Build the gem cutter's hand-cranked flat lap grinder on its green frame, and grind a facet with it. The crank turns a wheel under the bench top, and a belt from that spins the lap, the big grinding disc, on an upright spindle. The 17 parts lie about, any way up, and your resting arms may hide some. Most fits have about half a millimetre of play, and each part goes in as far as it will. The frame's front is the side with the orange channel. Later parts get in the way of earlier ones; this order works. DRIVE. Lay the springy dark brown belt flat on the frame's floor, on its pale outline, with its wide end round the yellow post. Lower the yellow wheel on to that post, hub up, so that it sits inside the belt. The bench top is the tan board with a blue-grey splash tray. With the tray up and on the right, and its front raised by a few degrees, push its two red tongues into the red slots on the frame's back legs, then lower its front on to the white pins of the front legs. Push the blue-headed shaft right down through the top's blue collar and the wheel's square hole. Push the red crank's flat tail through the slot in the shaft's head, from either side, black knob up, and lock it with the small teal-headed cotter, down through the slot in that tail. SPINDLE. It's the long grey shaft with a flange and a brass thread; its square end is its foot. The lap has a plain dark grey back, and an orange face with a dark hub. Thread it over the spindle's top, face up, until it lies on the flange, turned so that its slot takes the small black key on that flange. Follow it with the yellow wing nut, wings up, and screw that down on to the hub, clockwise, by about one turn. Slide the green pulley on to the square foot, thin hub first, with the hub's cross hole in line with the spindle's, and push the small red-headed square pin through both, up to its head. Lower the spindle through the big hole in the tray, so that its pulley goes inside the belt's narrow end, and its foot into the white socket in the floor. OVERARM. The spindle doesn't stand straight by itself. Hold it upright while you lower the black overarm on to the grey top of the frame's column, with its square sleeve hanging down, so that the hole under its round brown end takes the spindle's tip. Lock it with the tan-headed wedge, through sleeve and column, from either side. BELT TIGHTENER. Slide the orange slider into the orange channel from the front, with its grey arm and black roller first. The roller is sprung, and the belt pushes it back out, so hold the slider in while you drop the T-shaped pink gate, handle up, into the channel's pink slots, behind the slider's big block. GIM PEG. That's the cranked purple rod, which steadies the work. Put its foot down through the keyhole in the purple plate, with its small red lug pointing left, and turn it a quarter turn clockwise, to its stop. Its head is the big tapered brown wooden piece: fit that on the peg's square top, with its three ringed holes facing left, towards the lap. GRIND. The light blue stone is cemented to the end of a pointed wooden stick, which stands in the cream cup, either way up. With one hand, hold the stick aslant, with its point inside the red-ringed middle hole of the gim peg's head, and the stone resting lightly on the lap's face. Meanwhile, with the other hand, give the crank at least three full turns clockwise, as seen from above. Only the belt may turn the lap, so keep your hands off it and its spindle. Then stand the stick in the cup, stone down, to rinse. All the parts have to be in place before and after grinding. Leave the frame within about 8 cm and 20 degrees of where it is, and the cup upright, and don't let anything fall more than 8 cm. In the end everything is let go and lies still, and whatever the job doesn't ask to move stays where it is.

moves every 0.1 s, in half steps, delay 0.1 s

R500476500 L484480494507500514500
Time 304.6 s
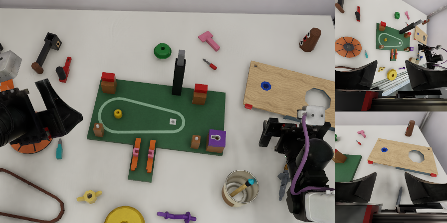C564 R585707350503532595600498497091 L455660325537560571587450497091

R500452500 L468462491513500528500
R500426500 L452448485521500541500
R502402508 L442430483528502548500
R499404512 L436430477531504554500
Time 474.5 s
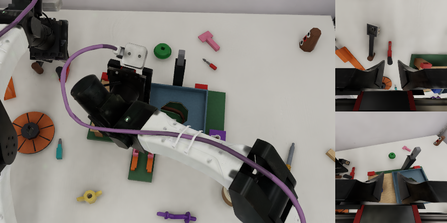C564 R492679367523532592597498477043 L436700388509587548600493494043

L501528484482512517500
L503528485483512515500
R500504500 L504522483486510514500
L503516481488508511500
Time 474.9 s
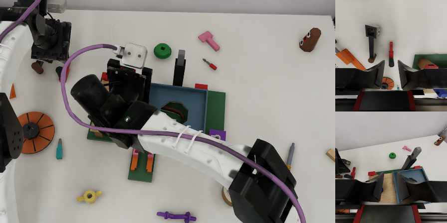C564 R491679367522532592597499477043 L435704390507589544599498490043

L504510479490506508500
L503506481491506506500
L505506482491504506500
L505506482491504506500
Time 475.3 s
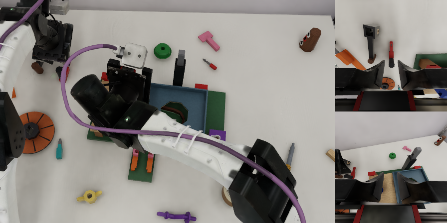C564 R491679367522532592597499477043 L435704389506590543599499489043

L506504484492504504500
L504504491493502503500
L501502496
L498504499
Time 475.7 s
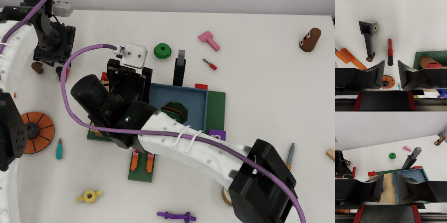C564 R491679367522532592597499477043 L436704387505591540599501487043

L497504498
hold
hold
hold
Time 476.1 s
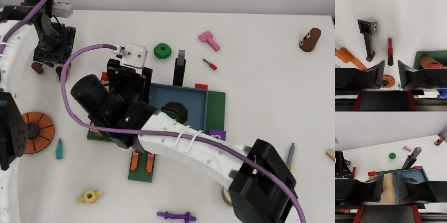C564 R491679367522532592597499477043 L436705387504592539599501487043

L501520510
L500534514
L501540517
L502542523
L501534524
L501526524508500498500
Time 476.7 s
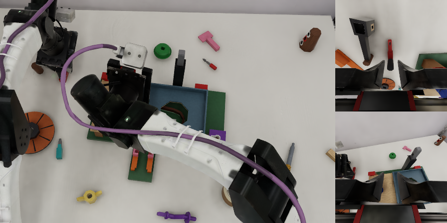C564 R491679367522532592597499477043 L436711387504593537599501487043

L502516523508500498500
L502512523508500498500
L501518517
L501524517
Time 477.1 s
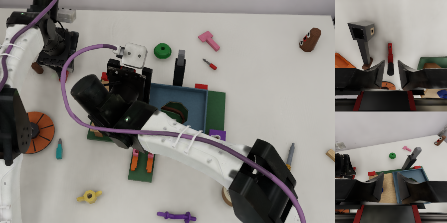C564 R491679367522532592597499477043 L436713389504592538599501487043

L501524517
L501520517
L501508517
L501500517507498500500
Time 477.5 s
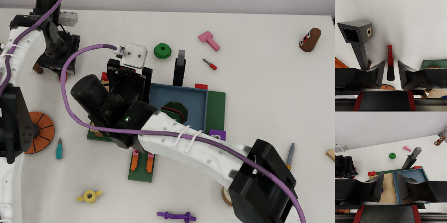C564 R491679367522532592597499477043 L436717389504593537599501487043

L499494516507498500500
L500494514507498500500
L502494516508500498500
L502494516508500498500
L501496513506500499500
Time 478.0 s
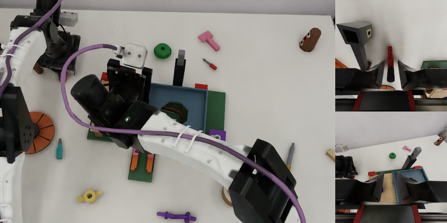C564 R491679367522532592597499477043 L436717390504593538599501487043

L500498507
hold
hold
hold
L500500500500498500460
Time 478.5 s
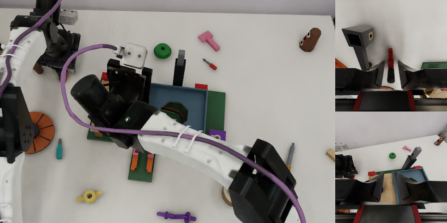C564 R492679367522532592597498477043 L436717391504592539599501487043

L500500500500500500460
L500500500500500500471
L500498500500500500484
L500500500500500500484
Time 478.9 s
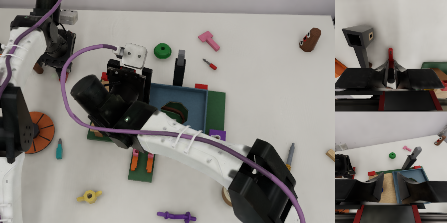C564 R492679367522532592597498477043 L436717392504592540599501487018

L500498500500500500484
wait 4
R496476481495494489540 L502476494499506502490
R492454461489486481540 L506454487497514501490
R487458441486478471537 L509442475495530504490
R481472427483470464511 L515442460491544506490
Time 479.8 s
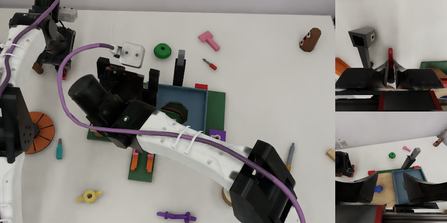C564 R491677365522533592598494479082 L436714392504591541599502485018

R482494423485464461507 L521448447488556507490
R483500424487460462500 L527440441488562507490
R481508427491458463500 L534426446495566504490
R467506435497456469500 L534412448499568502490
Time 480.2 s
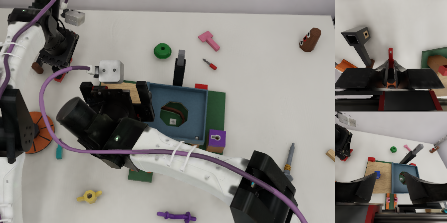C564 R487682352514538591595470498089 L437711387509594532592504461018

R456510437504454476500 L534404448502568501490
R447514438506452480500 L533404447503568499490
R443510441513450484500 L533410447501568498490
R438504444518450491500 L534416446502568497490
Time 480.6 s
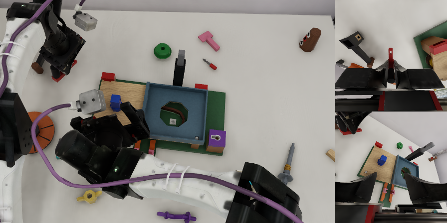C564 R482690343503539592588455516089 L439705383515595528579505440018

R437496446525452495500 L534422441501568496490
R435486447530452498500 L537426438501570496490
R433476448535454504500 L537432433499570494490
R433478448540454508500 L539440430498570492490
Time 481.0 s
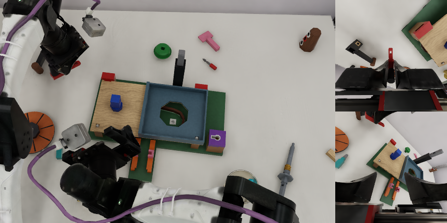C564 R473696333483531594576444532089 L441697379523595523556506417018

R437482451545460511500 L540450426497568491490
R441490451547464512500 L541458421497568491490
R460486466537474513500 L541470417495568489490
R479474481526482512500 L544476416494568487490
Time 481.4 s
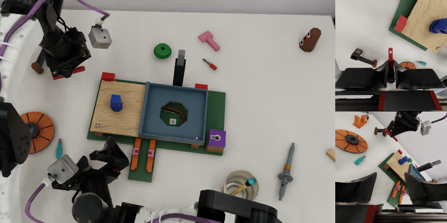C564 R465698327468516593571439535089 L443694374528595516533506406018

R492460494517490514500 L548488414493566486490
R497460501511492512500 L547496416493562486490
R498472499506494509500 L542498422493552486490
R500482500506494506500 L543490435494538487490
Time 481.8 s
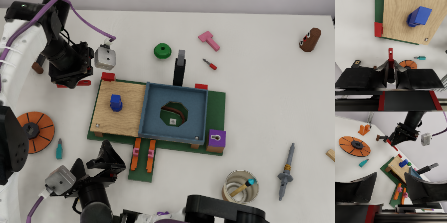C564 R463696326465508593572439532089 L448696366534594503503502400018

R500486500504494505500 L544484448496526488490
R500488500502496504500 L543480454496516488490
R500488500 L539480459496512488490
R500488500 L536480464496510488490
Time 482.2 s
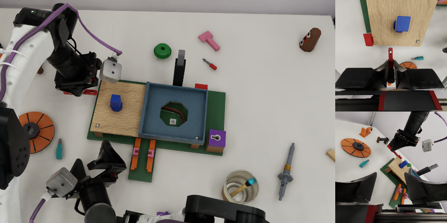C564 R463695325463506593572439533089 L452697363535594499494501400018

R500490500 L532480466498508489490
R500490500 L532482466498508489490
R500490500 L533482465497508491490
R502490501 L529480467497506491490
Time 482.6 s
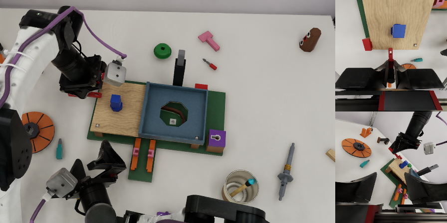C564 R463695325462506592572439534089 L454698362536593498492501400018

R502490501 L523476470497504491490
R502492501 L517476471497504491490
L514476471497502491490
L514478471497502491490
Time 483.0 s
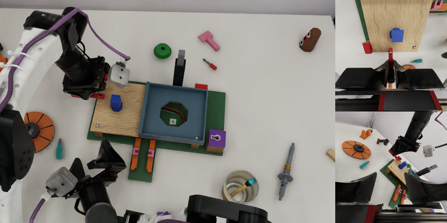C564 R463693325462505592573440533089 L456698361536593497490501400018

R500506500 L514478471497502491490
R500506500 L512478474498502492490
R500506500 L509484482497502493490
R502506501 L506494487
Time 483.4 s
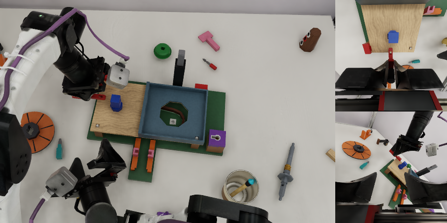C564 R463693325462505592573440533089 L457695359539592498490502401018

R502506501 L501506491
R500504500 L499510494
R500504500 L498510496
L497510498
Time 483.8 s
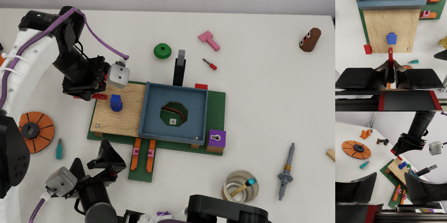C564 R463693325462506592572440534089 L458694358541591497490502401018

L497508501
L497508501
L497508501
L498508503
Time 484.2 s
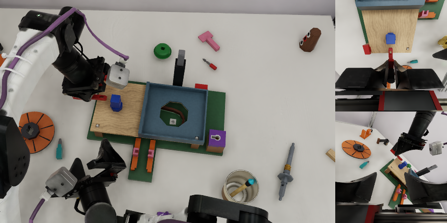C564 R463694325462506592572440534089 L458694358541591496489501401018

L498508503
L498508503
L498506503
L498504503
hold
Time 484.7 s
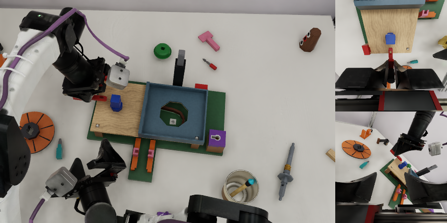C564 R463694325462506592572440534089 L458695358540591496489500401018

hold
L498498503
L499496502
L499496502
L506496502503502502490
L511496502
L516496501505504503490
L514496500505504503490
L511496502505502503490
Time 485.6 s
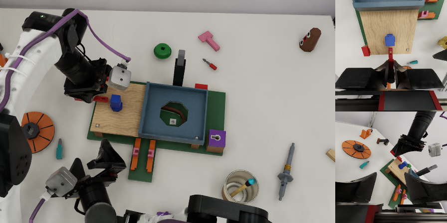C564 R463694325462506592572440534089 L459695358540591495488500401018

L502496504
L498496503
L498496503
L498496503
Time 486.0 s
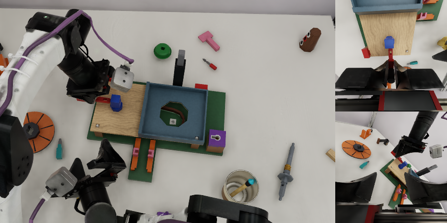C564 R463694325462506592572440534089 L460696357540592494487500401018

L499496504
L501496503
L501494503
L502494501
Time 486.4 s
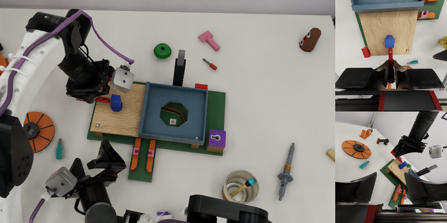C564 R463694325462506592572440534089 L460696358539592495487500401018

L502494501
L500496500
L500496500
L500496500
L501496498
L499496497
L499496497
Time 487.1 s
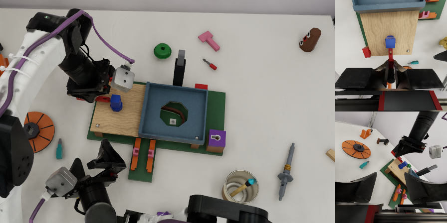C564 R463694325462506592572440534089 L460695358539592496487501401018

L499496497
L501496498
L499496497
hold
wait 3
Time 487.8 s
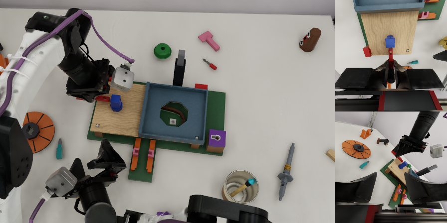C564 R463694325462506592572440534089 L460695358539592496487501401018

hold
L504502501
L507500500
L512500501
L513500502499500497490
L511500502
L507500504
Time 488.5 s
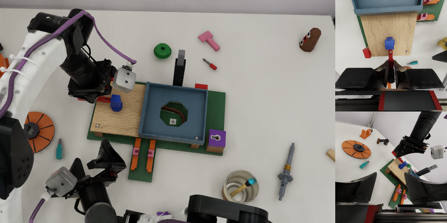C564 R463694325462506592572440534089 L461695357539592496487501401018

L505500503
L507500504
L505500503
L505500503
L505500503
L505500503
L505500503
L505500503
L503500502
L503500502
L503500502
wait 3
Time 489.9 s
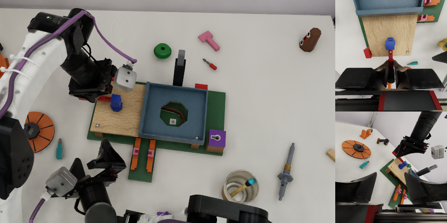C564 R463694325462506592572440534089 L461695358539592496487502401018

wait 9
L503502502499504502490
L507500504498508503490
L512500501498508503490
L515502496499508502490
L516500494501508503490
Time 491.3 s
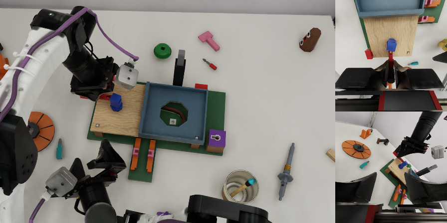C564 R463694325462506592572440534089 L462695359539592495487500401018

L517500492
L523500491
L526502491
L524502492
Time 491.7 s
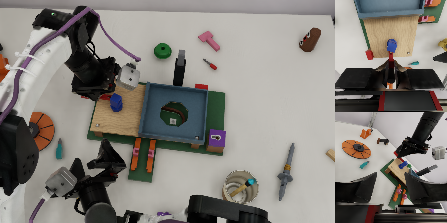C564 R463694325462506592572440534089 L463694359537593495486501401018

L524502492
L524502492
L524502492
L524502492498504496490
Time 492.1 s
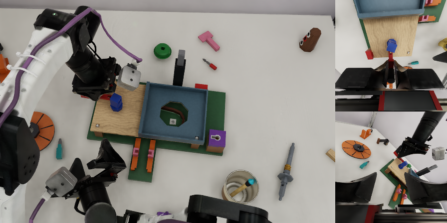C564 R463694325462506592572440534089 L463694359537593495486501401018

L524502492498504496490
L523502491499504494490
L500500500500500500490
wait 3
L499500502500508500490
L497500505500514500490
L497500508500522500490
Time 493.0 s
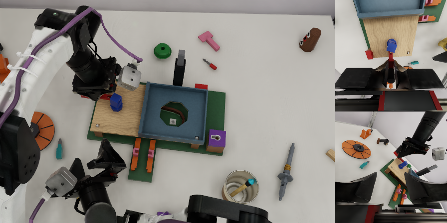C564 R463694325462506592573440534089 L463694359536593495485500401018

L497500508501526498490
L497500508501530498490
L497500508501532498490
L497500508499532497490
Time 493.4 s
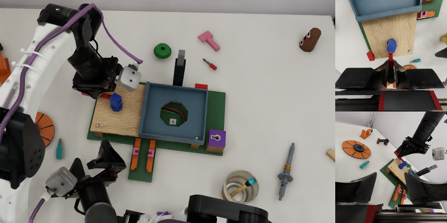C564 R463694325462506592573440534089 L463694360535593490474499403018

L496500507499532497490
L496500507501532496490
L494500506501532496490
L495500504501524496490
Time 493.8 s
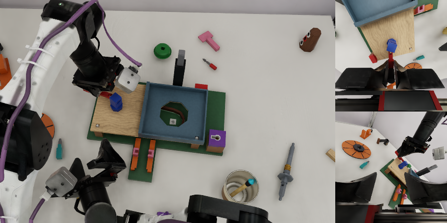C564 R463694325462506592573440534089 L463694362534593485463499407018

L492500502499516497490
L491500499499510497490
L491500499499506497490
L491500499
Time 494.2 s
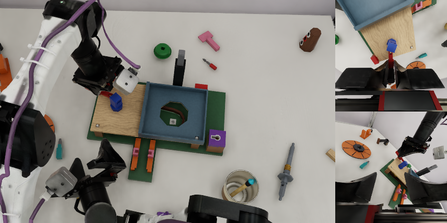C564 R463694325462506592573440534089 L464694363534593483457500410018

L490500501
L490500501
L493500500
L497500498
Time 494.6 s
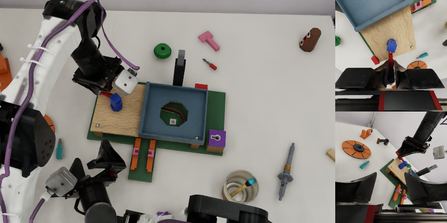C564 R463694325462506592573440534089 L464694363534593483454500411018

L497500498
L497502498
L497502498
L497502498
L497502498
L497502498
L497502498
L497502498
L497502498
L497502498
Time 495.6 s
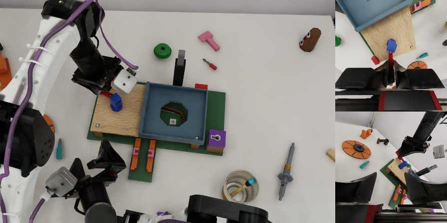C564 R463694325462506592573440534089 L464694363535592483454501411018

hold
hold
L496496499
L497496498
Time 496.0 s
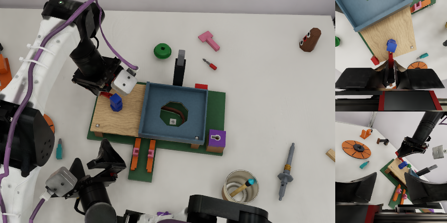C564 R463694325462506592573440534089 L464695363535592482454500411018

L497496498
L497496498
L502498501501510503490
L508500503500518500490
L508502503506524499490
L503502502504520501490
L502502501503516502490
L502502501502510501490
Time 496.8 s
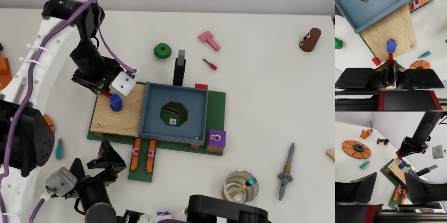C564 R463694325462506592573440534089 L464695363535592482449503414018

L500502500501508503490
L500502500501508503490
L499502497501500503490
L497502493499490502490
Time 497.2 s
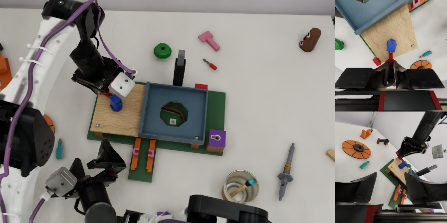C564 R463694325462506592573440534089 L464695364535592482447504415018

L497502491499482502490
L495502489499476502490
L495500489501472503490
L494500494502468501490
